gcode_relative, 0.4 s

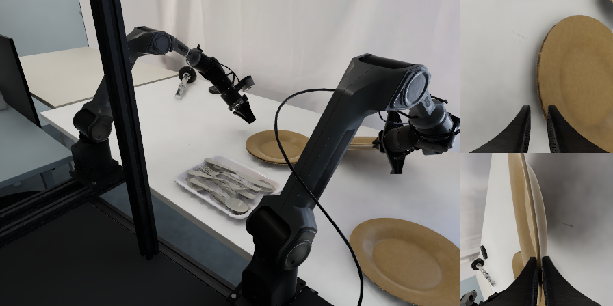R 499 -284 115, 56 60 -57, -42 -40 -82, 4. L 487 145 71, 26 -65 -71, -42 -74 52, 14. Camera -320 -487 510, 65 58 -49, 67 -74 0

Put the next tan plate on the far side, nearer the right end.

T1 G91 G1 X26.0 Y-49.8 Z-13.0 A0.3 B0.0 C-6.2 S0.0
T2 G91 G1 X0.0 Y0.0 Z0.0 A0.0 B0.0 C0.0 S14.5
